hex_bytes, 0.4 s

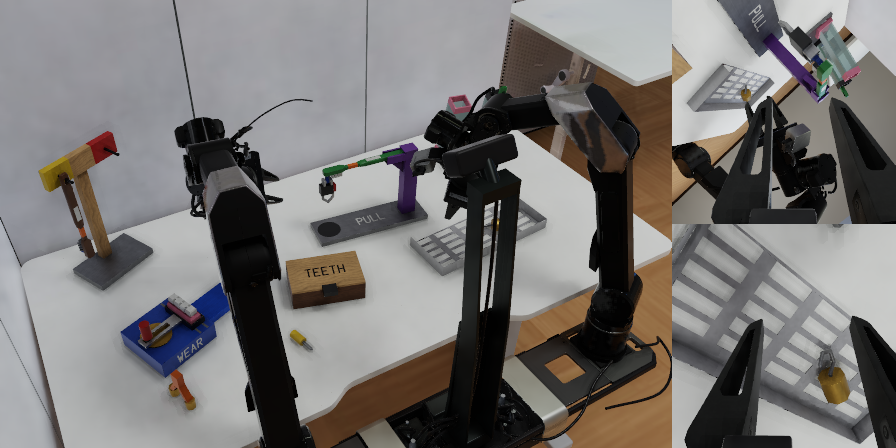R 215 834 1045, -17 95 27, 30 -21 93, 51. L -120 732 965, 51 60 62, -15 -65 75, 35. Camera 922, -1 65 76, 100 1 0

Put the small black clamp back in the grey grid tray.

A4570A7F06A2A83A0C7828008008008008008009F8
